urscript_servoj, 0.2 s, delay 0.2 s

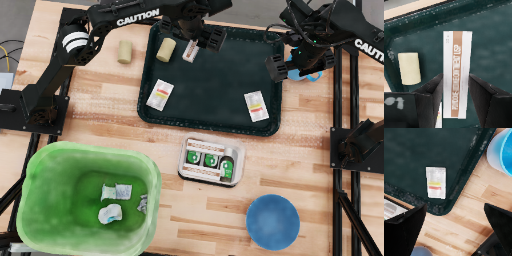R joints -40 91 76 -75 -10 25, 159 -236 159, -12 10 -99, 39 -91 -14, 74. L joints 29 134 129 -75 -4 -43, 249 37 133, 16 -10 -98, -31 -95 4, 29. Camera -222 -1 953, 25 2 -97, 12 -99 1
servoj([-0.7065, 1.5896, 1.3241, -1.3107, -0.1685, 0.4332]) # right
rq_move(20) # right
servoj([0.5147, 2.3338, 2.2506, -1.3166, -0.0749, -0.7512]) # left
rq_move(162) # left

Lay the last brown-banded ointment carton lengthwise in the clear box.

rq_move(19) # right
servoj([0.3710, 2.3432, 2.2746, -1.3322, -0.0657, -0.6206]) # left
rq_move(172) # left
